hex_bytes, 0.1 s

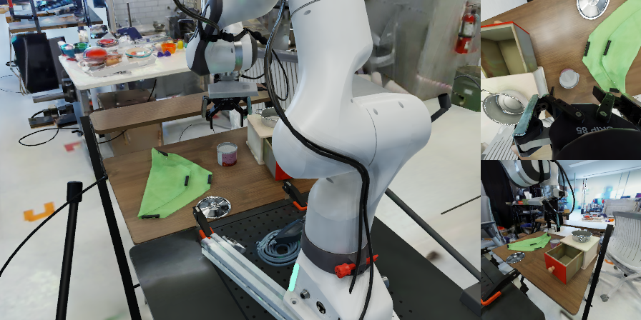R -44 615 1172, -1 100 3, -99 -1 -16, 90. Camera 743, 0 53 85, 100 0 0

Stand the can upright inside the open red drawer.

80080080080080080000A
